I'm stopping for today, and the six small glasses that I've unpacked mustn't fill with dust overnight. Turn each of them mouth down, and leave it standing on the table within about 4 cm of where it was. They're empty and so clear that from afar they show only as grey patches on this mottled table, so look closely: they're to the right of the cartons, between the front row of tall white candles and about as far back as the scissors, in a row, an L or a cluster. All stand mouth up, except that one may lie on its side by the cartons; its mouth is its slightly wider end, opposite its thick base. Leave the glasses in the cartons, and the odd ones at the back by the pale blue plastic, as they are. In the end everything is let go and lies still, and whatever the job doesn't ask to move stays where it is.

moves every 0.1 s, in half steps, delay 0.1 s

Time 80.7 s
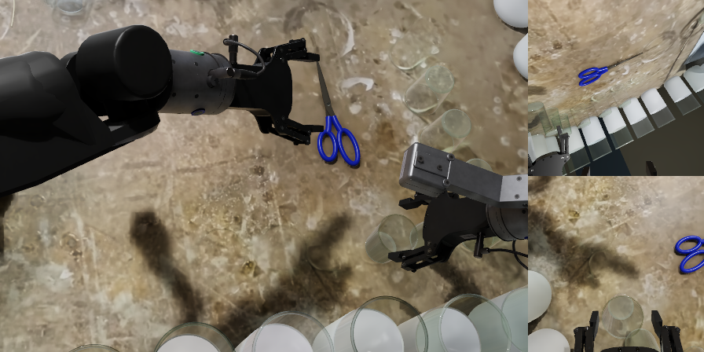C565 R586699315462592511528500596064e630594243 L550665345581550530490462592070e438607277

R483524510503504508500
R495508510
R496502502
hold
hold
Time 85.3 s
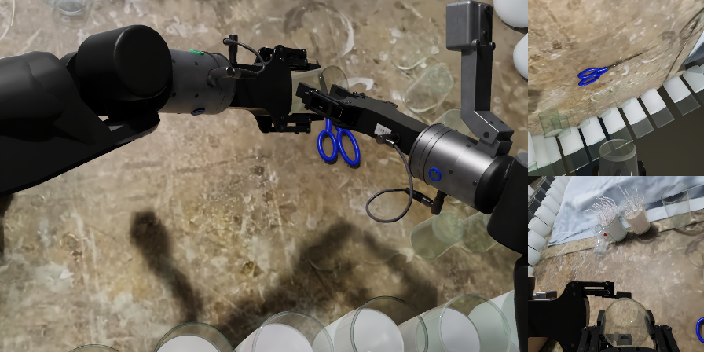C565 R549663344444555562582550529048e603655230 L550665345581550530490462592046e438607277

R500498502500500500514
R508488499500500500512e532476499
R515478493e545466494
R530472485 L500500500494496497490
R536460483 L500500500488492495490
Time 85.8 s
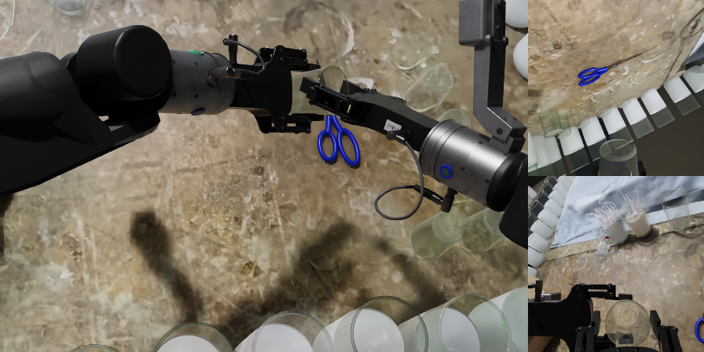C565 R552658343444554562581550530060e608651230 L550666345581550530489463592046e438609277

R533462487e541462488 L500498500465478487490
R527468488e547452486 L498498502446466479490
R519492490 L497498506426454471490
R506502497 L495498508415444468490
R500506498e529466493 L495498506411442466490
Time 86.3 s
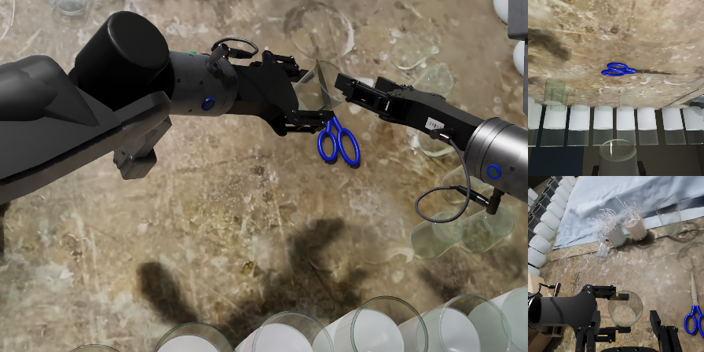C565 R557651341444554563581550530060e615644228 L551666344581551530456520587046e438616275

R500504498e537454491 L496498504409444465490
R501512494 L495500506409444465490
R498508496 L500500504409442465490e521576468
Re524466496 L502500500409444465490e523574466
Re531456495 L504498496409444463490
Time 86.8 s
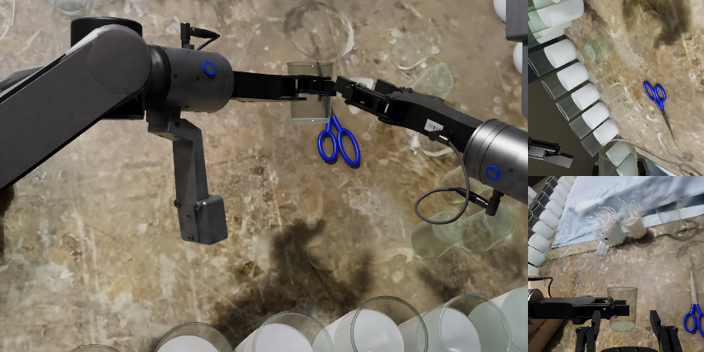C565 R557651341444554563581550529060e619639227 L550666344581551529444582510046e441632268

R502506496 L502496500409444463490
L502498496409444463490
L502498498413446466490
Re518470498 L504498496415448468490
R496504502e518470500 L504496498430458473490e515518485
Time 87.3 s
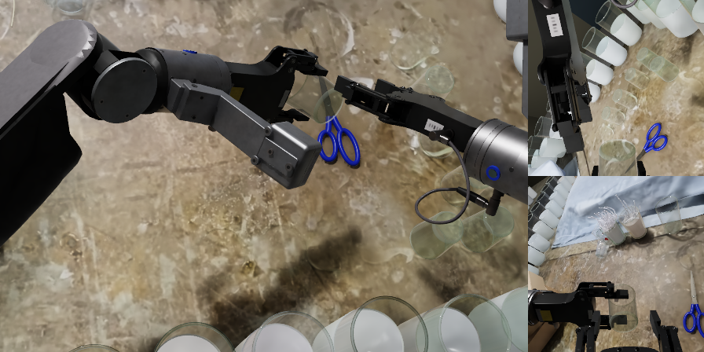C565 R557651341444554563581550529060e622635227 L550666345581551530487564424046e447644261

R494514501 L504494496444466477490e509510493
R481526506 L500498500465478487490
R473536514 L500498500481486492490
R468538515 L502496500490494495490
R471534513 L502496500e485488509
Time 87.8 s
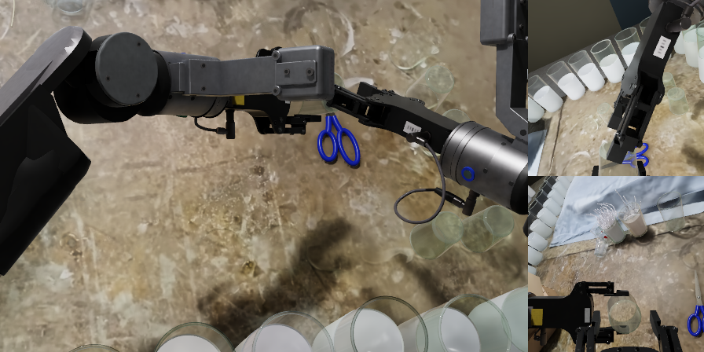C565 R553658342444555562582550529060e623633228 L550665345581550529510538408046e449646259

R479526510 Le481484512
R485518509 L491504505
R491508507 L494502503
R498500504 L496502504
R502498504
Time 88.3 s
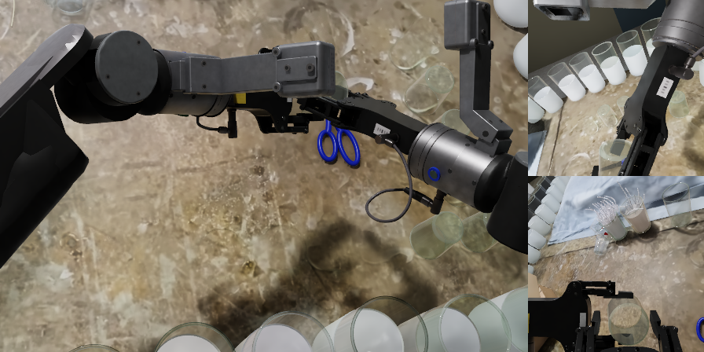C565 R549663344444555562582550530060e622634231 L550665345582550529510538408046e448645260

R502498504
R502498502
hold
hold
hold
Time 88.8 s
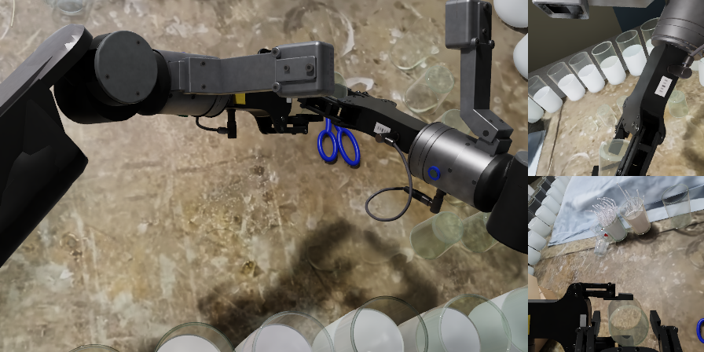C565 R549662344444555562582550529060e622634231 L550665345582550529510538408046e447645261

hold
hold
R500500500500500502460
R500500502500500502460
R500502502500500500460
R498500500500500500460
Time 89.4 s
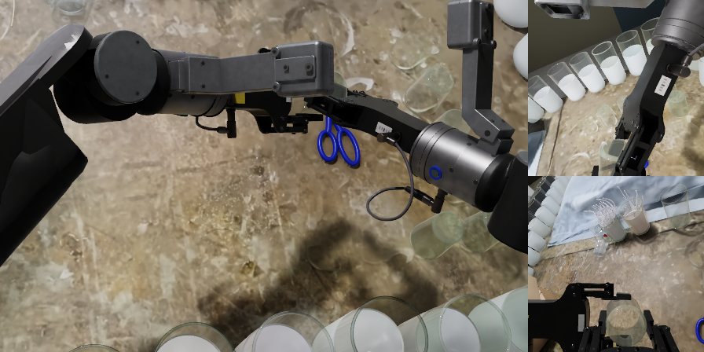C565 R550663344444555562581550529045e622634231 L550665345582550529510538408046e447645261

R498500500500500500460
R498500500500500500460
L500500500500500500526
L500500500500500500526
L500498500500500500522
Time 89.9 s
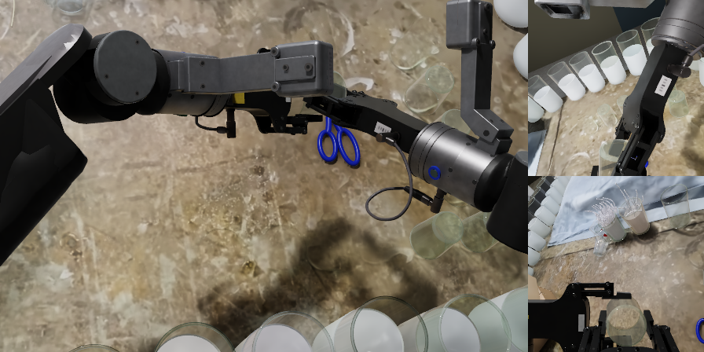C565 R549663344444555562581550529045e622634231 L550665345582550529510538408065e447645261

L500498500500500500506
L500500500
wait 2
R519510508
R539522514
R581546516498496496490
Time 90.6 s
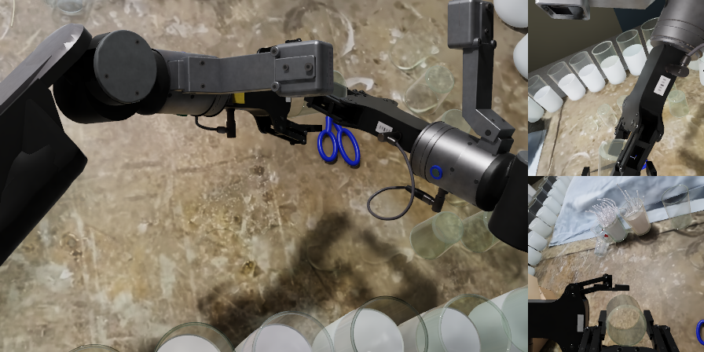C565 R551663345443554562581550530045e623633231 L550665345581550529510538408070e447645261

R607562512499490492490
R609550468500472476490 Le485486511
R592528420502454462490 Le483484512
R576516399502446456490 L496504502
R564518391500444456490
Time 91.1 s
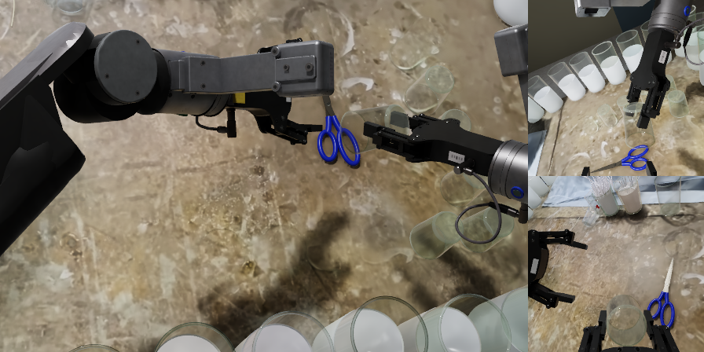C565 R572671337439563548578534553045e629620227 L550665345581550529509538408070e445643262

R551528400500442456490
R546538412500440456490
R529572442500442458490 Le485486511
R515600469502442458490 Le483484510
R508610481499456468490 L496502502
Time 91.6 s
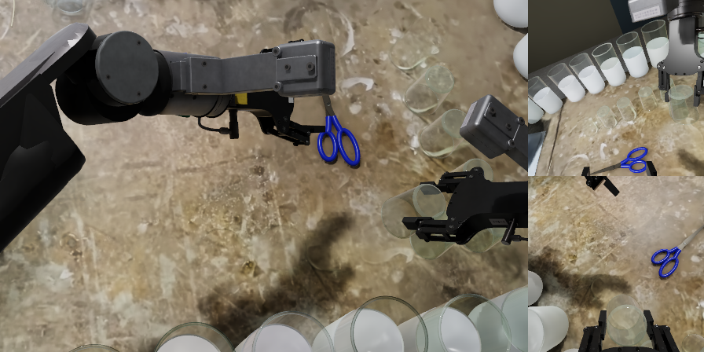C565 R584685317453586519542503591045e632607229 L550665345581550529510538408070e444642263

R503604488498472480490
R505580490497486488490
R507558489495494491490
R505536492
R505526492 Le487486509
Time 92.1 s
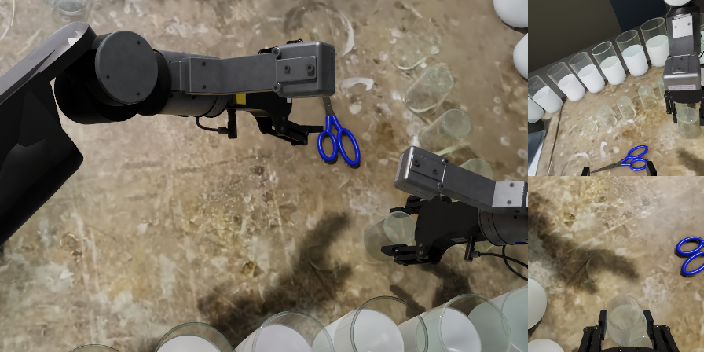C565 R584702316460590513530500595045e631597243 L550665345582550529510538408070e443641263

R502514496 Le489486509
R504508496 L496502502
R502504498
R502502498
hold
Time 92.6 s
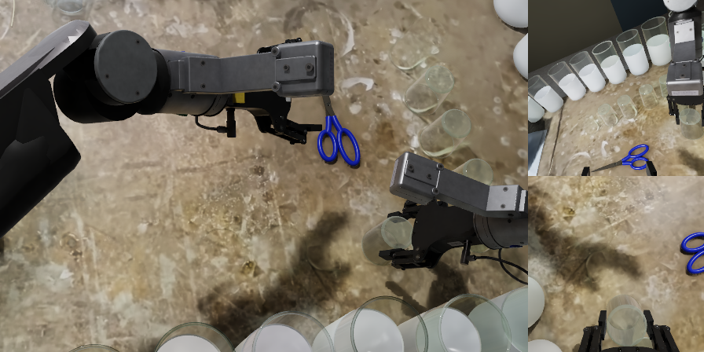C565 R584704316460591513530500595045e630596245 L550665345582550529510538408070e442640264

R502502498
hold
hold
hold
hold
R500500500500500500521
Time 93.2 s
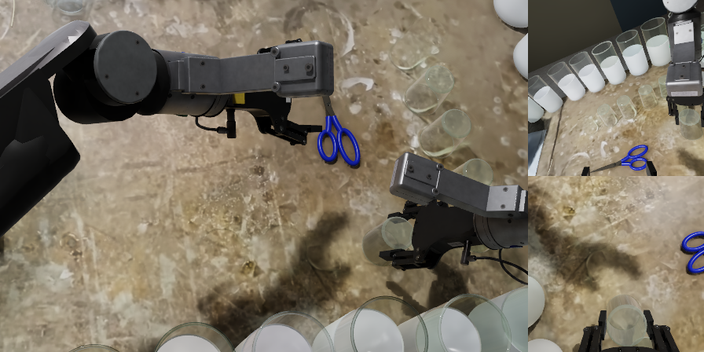C565 R584704316460591513530500595045e630597245 L550665345582550529510538408070e442640264

R500500500500500500521
R502484500500500500518
R502466498
R504428504
R508402505
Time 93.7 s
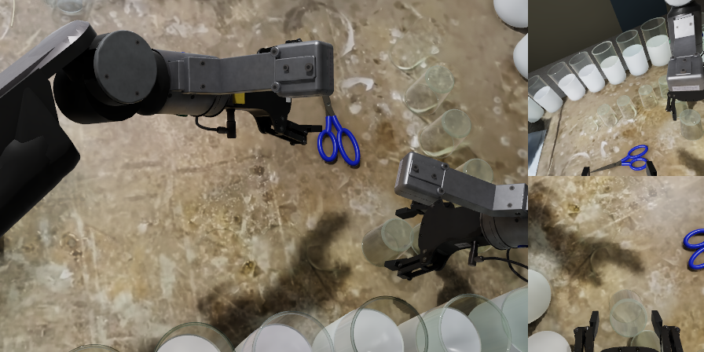C565 R586698313462592509529502596064e631600240 L550665345582550529510538408070e442640264

R517404510506502505500
R526418504506502505500
R528444499
R524462500
R514482501
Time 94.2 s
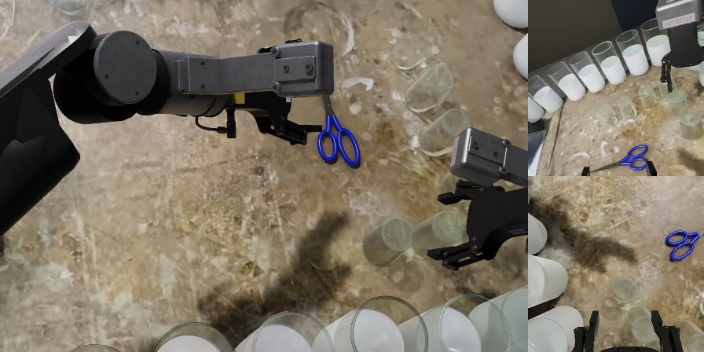C565 R591682313460591511529501596064e632607228 L550665345582550529510538408070e442640264

R506492503e500492496
Re502492498
hold
hold
hold
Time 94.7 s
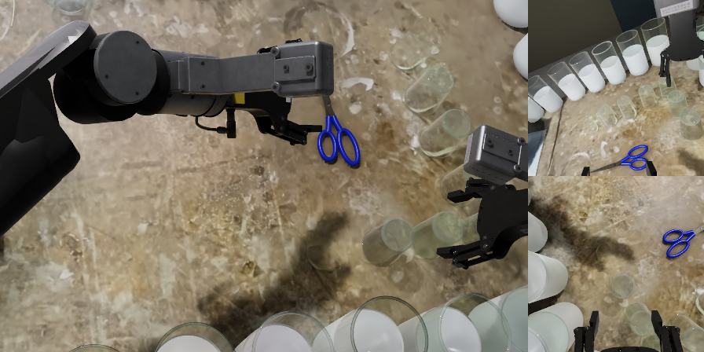C565 R593680313460591512530501595064e632607227 L550665345582550529510538408070e442640264

hold
hold
hold
hold
hold
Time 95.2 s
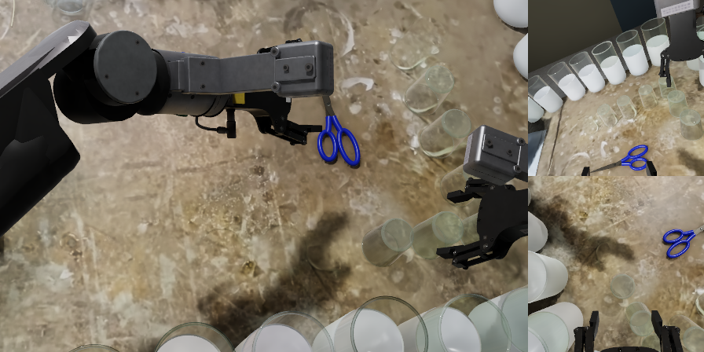C565 R593680313460591512530500595064e632607227 L550665345582550529510538408070e442640264

hold
hold
hold
hold
hold
